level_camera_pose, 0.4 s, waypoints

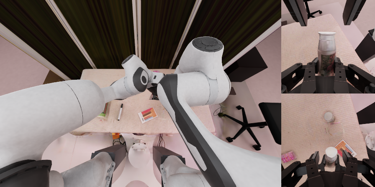R 182 501 219, 6 100 2, -30 4 -95, 50. L 143 584 234, 62 74 -25, -38 1 -93, 24. Camera 834, 0 92 40, 100 1 0
R545625305506600502470504405050 L536646309562574475462501407024

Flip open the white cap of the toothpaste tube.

R545635304502600503470504405050 L536646308562574475462500407000
